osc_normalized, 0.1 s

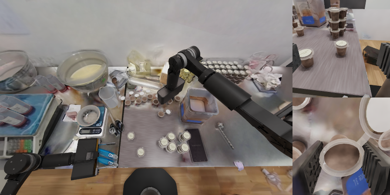R 607 -96 77, 2 -11 -99, 58 -81 10, 37. L 332 191 89, 10 -98 -18, -99 -10 0, 80. Camera 293 46 631, 52 -1 -85, -1 -100 1

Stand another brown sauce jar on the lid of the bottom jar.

[-0.135, 0.125, 0.012, -0.001, -0.015, 0.023, 0.36, 0.000, 0.000, 0.000, 0.000, 0.000, 0.000, -1.00]
